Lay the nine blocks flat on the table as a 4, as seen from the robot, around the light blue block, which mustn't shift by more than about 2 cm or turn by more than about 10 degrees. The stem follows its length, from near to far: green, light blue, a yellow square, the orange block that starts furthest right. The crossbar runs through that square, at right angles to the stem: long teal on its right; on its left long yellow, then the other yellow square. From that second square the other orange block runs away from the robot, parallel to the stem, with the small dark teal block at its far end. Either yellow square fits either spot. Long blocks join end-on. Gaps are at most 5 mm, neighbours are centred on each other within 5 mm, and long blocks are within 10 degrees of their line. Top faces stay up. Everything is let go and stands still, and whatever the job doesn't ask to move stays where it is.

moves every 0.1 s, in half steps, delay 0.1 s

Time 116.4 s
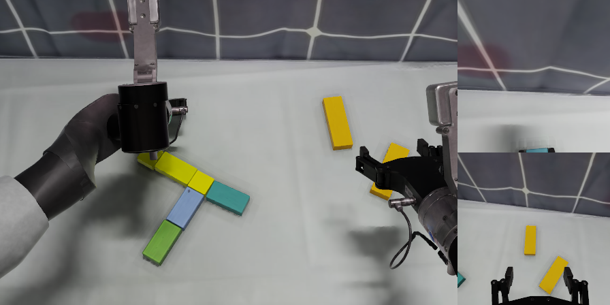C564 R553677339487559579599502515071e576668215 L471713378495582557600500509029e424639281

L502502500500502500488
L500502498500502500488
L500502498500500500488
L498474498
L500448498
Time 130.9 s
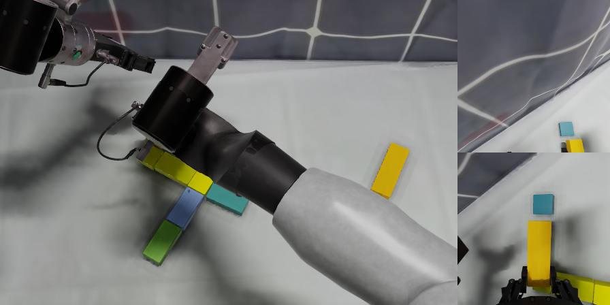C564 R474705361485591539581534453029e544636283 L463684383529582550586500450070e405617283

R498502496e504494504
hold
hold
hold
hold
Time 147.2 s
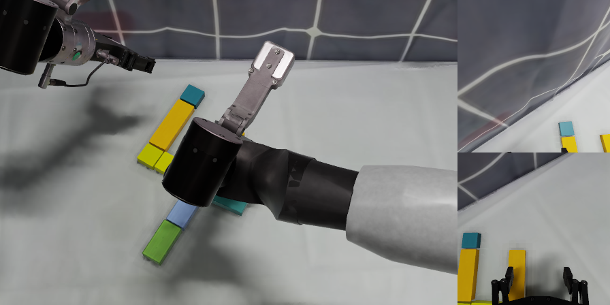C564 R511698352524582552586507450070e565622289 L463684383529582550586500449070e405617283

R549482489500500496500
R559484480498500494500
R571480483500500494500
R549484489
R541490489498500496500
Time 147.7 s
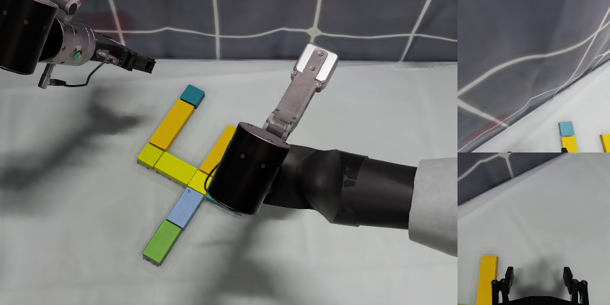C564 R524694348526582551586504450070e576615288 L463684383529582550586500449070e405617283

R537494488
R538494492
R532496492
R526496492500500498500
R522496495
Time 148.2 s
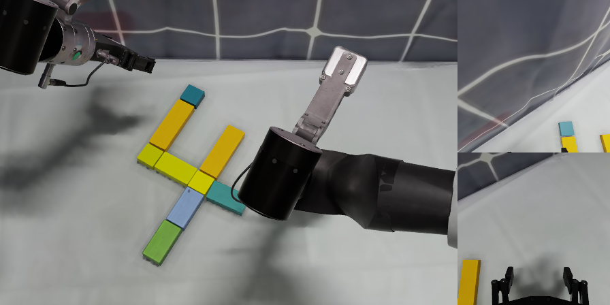C564 R531694346528582550586502450070e583612287 L463684383529582550586500449070e405617283

R518496497
R518496497
R516496497500500498500
R516496495e508486499
R512496497
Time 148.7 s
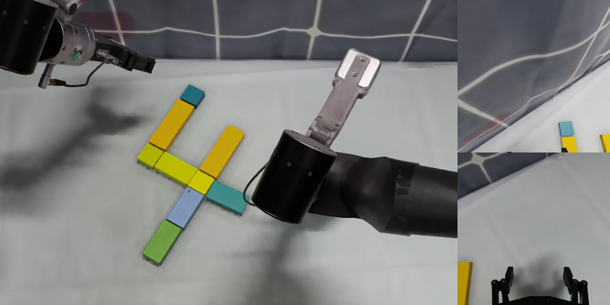C564 R535693344528582549586500450070e585611286 L463684383529582550586500449070e405617283

R508496501
hold
hold
hold
hold
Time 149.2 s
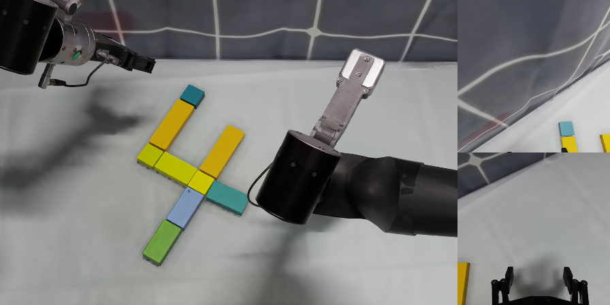C564 R536693344529582550586500450070e586610286 L463684383529582550586500449070e405617283

hold
hold
hold
hold
hold
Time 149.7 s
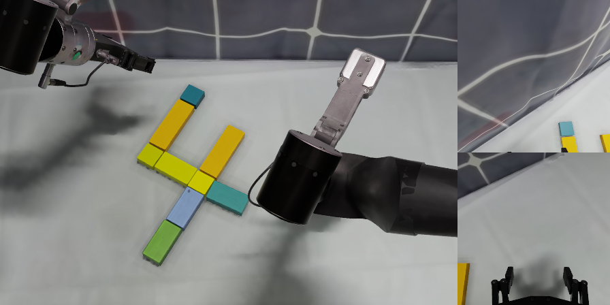C564 R536693344529582550586500450070e586610285 L463684383529582550586500449070e405617283

hold
hold
hold
hold
hold
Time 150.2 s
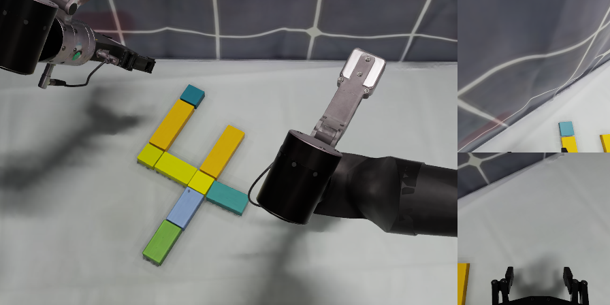C564 R536693344529582550586500450070e586610285 L463684383529582550586500449070e405617283

done
